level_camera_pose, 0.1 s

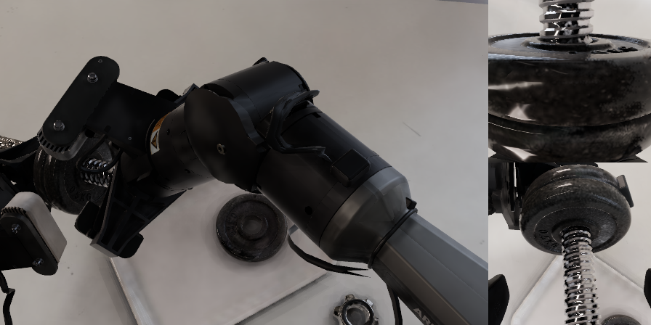R -112 442 226, -52 82 23, 41 0 91, 99. L -205 485 279, 43 24 87, 16 93 -33, 23. Camera 647, 0 88 48, 100 0 0
R472610307448582523541500591099 L449621320543524587516593467023

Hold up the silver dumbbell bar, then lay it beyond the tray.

R480606303447582523541500591100 L449618320545519587517594471000
